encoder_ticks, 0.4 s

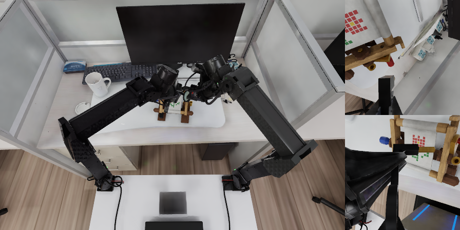R joints 33 83 97 -68 -17 33, 269 -70 252, 29 55 -79, 17 -84 -52, 8. L joints -48 95 95 -43 -6 -108, 325 -37 212, 51 -48 -71, 68 -28 67, 10. Camera -140 -10 833, 50 1 -87, 0 -100 -1
2426,2989,3147,1274,1859,2427,8,1502,3133,3126,1555,1981,824,10

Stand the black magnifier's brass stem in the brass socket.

2422,2991,3150,1272,1845,2424,29,1501,3134,3126,1555,1978,822,0
